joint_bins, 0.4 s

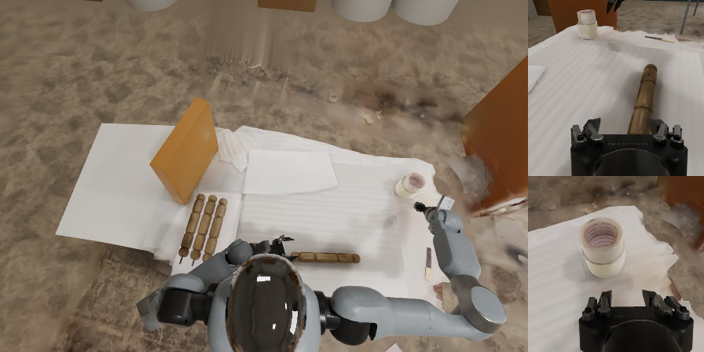R joints -30 8 -31 72 100 -30 10, 492 -703 137, 53 -22 -82, -40 -92 -1, 47. L joints 77 -60 12 -121 -1 36 26, 259 -122 116, 26 -79 -56, -95 -31 -1, 73. Camera -16 3 1360, 45 3 -89, 7 -100 0

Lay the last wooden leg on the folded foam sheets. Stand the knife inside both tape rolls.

106 90 107 141 127 136 83 116 81 91 163 173 144 125 162 185
